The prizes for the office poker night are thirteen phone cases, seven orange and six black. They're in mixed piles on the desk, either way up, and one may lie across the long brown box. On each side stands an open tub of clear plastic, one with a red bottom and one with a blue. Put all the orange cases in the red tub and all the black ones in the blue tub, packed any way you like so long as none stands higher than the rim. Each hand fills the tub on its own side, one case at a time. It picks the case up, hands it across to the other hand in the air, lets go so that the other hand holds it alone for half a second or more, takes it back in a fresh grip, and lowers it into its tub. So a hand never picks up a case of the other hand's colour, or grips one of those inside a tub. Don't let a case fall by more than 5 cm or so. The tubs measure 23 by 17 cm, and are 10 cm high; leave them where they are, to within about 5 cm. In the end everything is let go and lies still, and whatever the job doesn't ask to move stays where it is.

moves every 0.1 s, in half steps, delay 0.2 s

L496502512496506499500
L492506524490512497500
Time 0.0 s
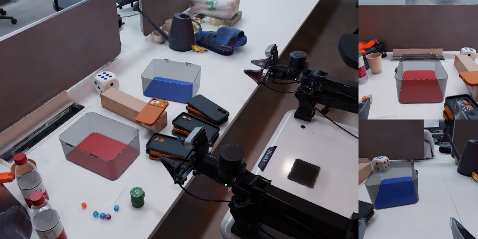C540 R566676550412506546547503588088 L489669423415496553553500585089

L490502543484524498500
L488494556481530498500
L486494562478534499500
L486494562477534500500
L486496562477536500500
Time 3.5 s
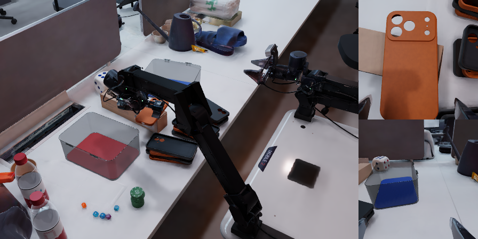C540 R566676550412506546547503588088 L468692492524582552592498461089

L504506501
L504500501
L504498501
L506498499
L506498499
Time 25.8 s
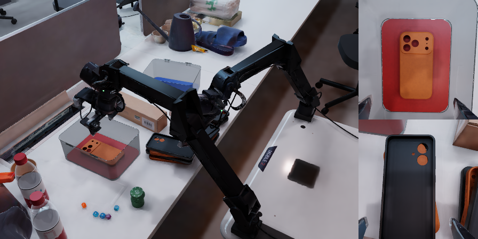C540 R501695461449584515531502595088 L434683461471594517547499588087

R495508506509504504500 L505502496
R494504508506504505500 L504504498
R494508508506504505500 L504502498
R492508507506504505500 L504502498
R494508508506504505500 L504504498
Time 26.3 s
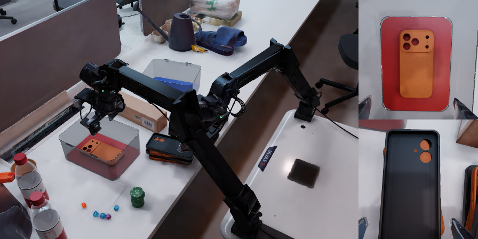C540 R501698460448584517532500595088 L434683461471594516547499588087

R496510509506504505500 L505504496
R496510509506504505500 L504504498
R496506509506504505500 L504502498
R496502509505504504500
R496500509505502504500 L504502498
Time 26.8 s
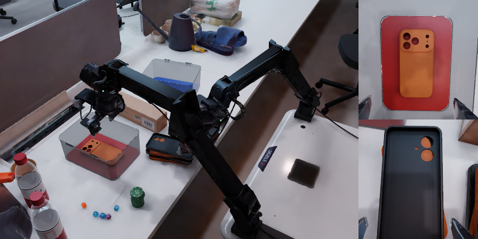C540 R501700460448584518532499595088 L434683461471594516547499588087

R496500509505502504500 L504502498
R496500509505502504500
R494498511505504504500
R496498509505504504500
R496498512505502504500
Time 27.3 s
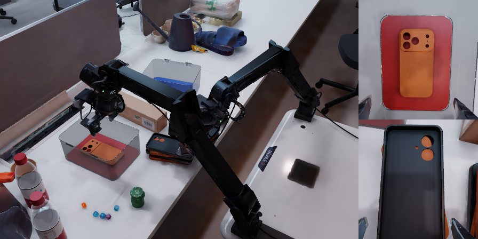C540 R501701460448584518532499595088 L434683461472595516547499588087

R496498512505502504500
R496496509505502504500
R494494508505504504500
R494494511505504504500
R496496512505502504500
R497498510506502502500
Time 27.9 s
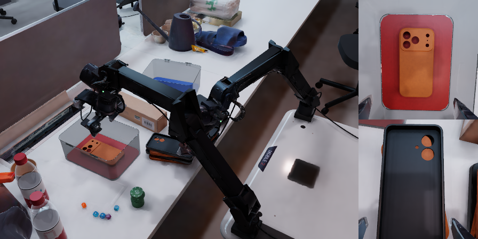C540 R500701460448584518532500595088 L434684460472595516547499588087

R497496510506502502500
R494496511505504504500
R494498511505504504500
R496496509505502504500
R497504510505502504500
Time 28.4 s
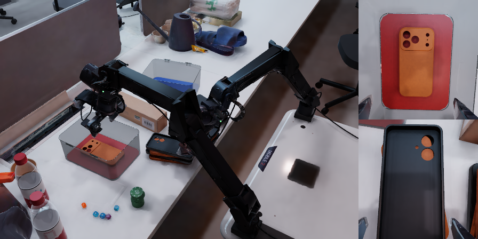C540 R501701460448584518532499595088 L434683460472595516547499588087

R497510508504502505500
R497506508504502505500
R496502505504502505500
R496502505502502507500
R498502506504502505500
R498500506504504505500
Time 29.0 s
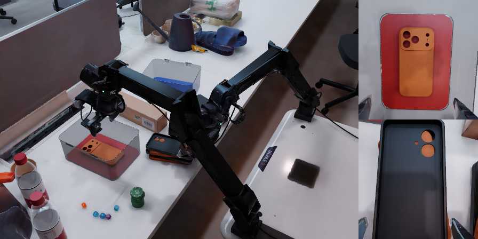C540 R501704460448584518532499595088 L434683460472595516547499588087

R496500505502504507500
R496500505502502507500
R497496508504502505500
R494490508504502505500
R494490508502504504500
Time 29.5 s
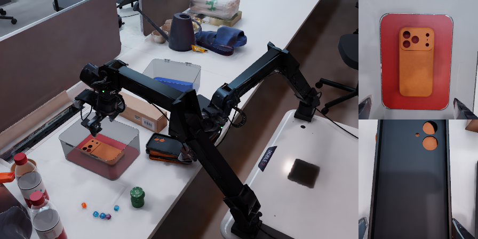C540 R502706459448584518532500595088 L434683460472595516547499588087

R494490508502504504500
R494490508504502505500
R496492509
R496492509
R496492509
R496492509502504504500
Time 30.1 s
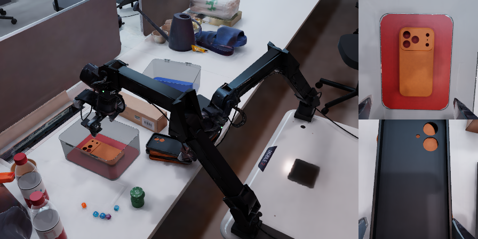C540 R501706459448583517532500595088 L434683460472595516547499588087

R496492509
R496492509
R496492509
R496492509
R497494508
R499496504
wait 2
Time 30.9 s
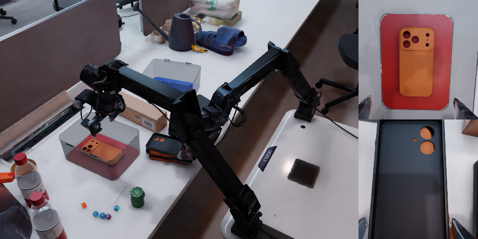C540 R501705460447583519533500594088 L434683460472595516547499588087

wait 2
R499498502502500501479 L517494508505502496500
R500500500502500501480 L532488517510504490500
R500484500500498500487 L547482528517504488500
R500468500500498500487 L557482530519504484500
R502444511493500502487 L558480533520504483500
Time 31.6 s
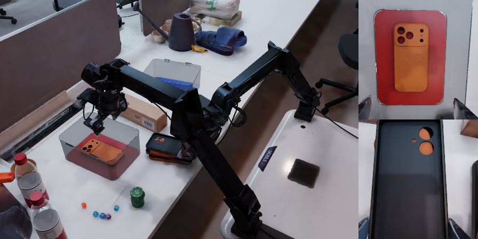C540 R501705460447582519533499594081 L439682462477595521548492588087

R503430520485504506490 L555480534520504483500
R504452515488502503490 L536490522512502487500
R505476526481504506490 L539490522512502487500
R513492540471504508490 L549486524515502486500
R506480545464506515490 L559480531520504483500
